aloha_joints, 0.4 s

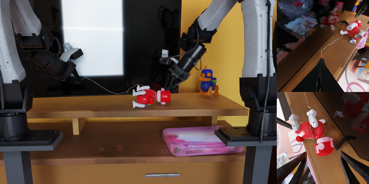R joints 15 98 62 -34 -29 -44, 332 -134 77, 16 55 -82, 91 -40 -9, 85. L joints 3 77 34 -5 37 33, 327 224 103, 57 -58 -59, -71 -70 1, 0. Camera -516 31 232, 98 -5 -21, -5 -100 0
[0.049, 1.352, 0.601, -0.079, 0.649, 0.574, 0.00, 0.267, 1.716, 1.084, -0.588, -0.514, -0.769, 0.86]

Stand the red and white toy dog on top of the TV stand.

[0.049, 1.352, 0.601, -0.079, 0.649, 0.574, 0.00, 0.222, 1.796, 1.005, -0.394, -0.671, -0.802, 0.88]
